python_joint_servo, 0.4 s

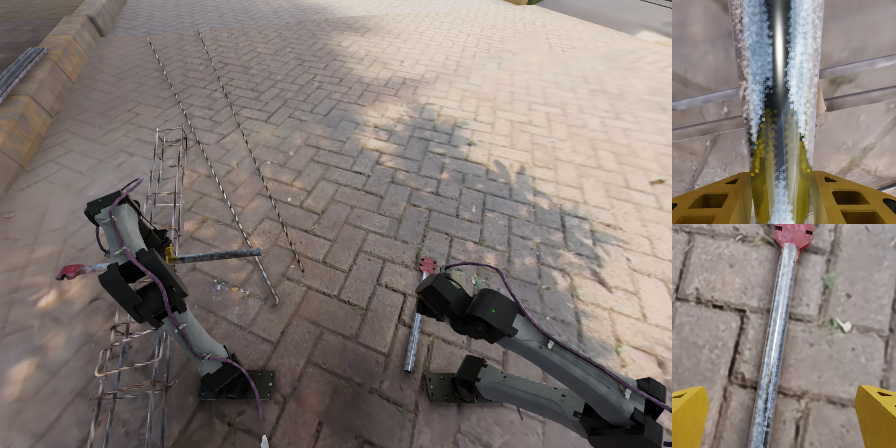R joints 49 52 52 -71 29 55, 175 -232 168, 56 -11 -82, -19 -98 0, 70. L joints 40 116 114 -88 1 -57, 293 553 165, 1 -1 -100, 99 13 1, 25. Camera -114 43 853, 63 0 -78, 1 -100 0
right.servo_j([0.856, 0.914, 0.911, -1.240, 0.514, 0.963])
right.gripper.move(0.070)
left.servo_j([0.701, 2.018, 1.987, -1.539, 0.015, -1.002])
left.gripper.move(0.025)

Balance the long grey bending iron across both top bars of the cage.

right.servo_j([1.124, 1.024, 0.818, -1.268, 0.651, 1.404])
right.gripper.move(0.069)
left.servo_j([0.844, 1.993, 2.042, -1.539, 0.013, -1.009])
left.gripper.move(0.000)
